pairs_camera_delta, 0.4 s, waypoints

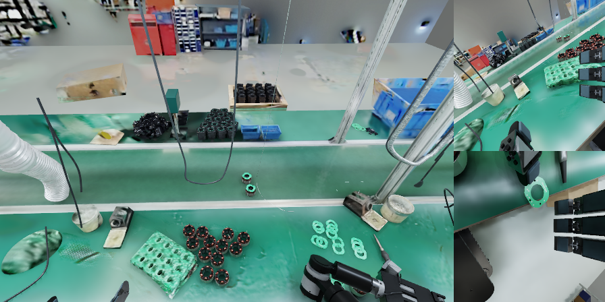R 531 492 662, -3 81 58, -47 -53 71, 56, tips -110 -59 135, -118 -123 137, -94 -143 136, -69 -161 129. L -408 396 578, -29 -32 90, 95 -18 25, 114, tips -111 41 144, -161 175 130, -136 197 130, -109 215 122. Base. Camera 819, 0 -75 -66

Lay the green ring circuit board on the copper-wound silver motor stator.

R: position x=+1 y=+2 z=-1 rotation rx=+0.9 ry=-0.2 rz=+0.7 grip=-1 thumb thumb_x=-1 thumb_y=+1 thumb_z=+0 index index_x=+0 index_y=+0 index_z=+0 middle middle_x=+0 middle_y=+0 middle_z=+0 ring ring_x=+0 ring_y=+0 ring_z=+0 | L: position x=+0 y=+0 z=+0 thumb thumb_x=+0 thumb_y=+0 thumb_z=+0 index index_x=+0 index_y=-1 index_z=+0 middle middle_x=+1 middle_y=-1 middle_z=+0 ring ring_x=+0 ring_y=+0 ring_z=+0 | base forward=+0 left=+0 turn_left=+0.1
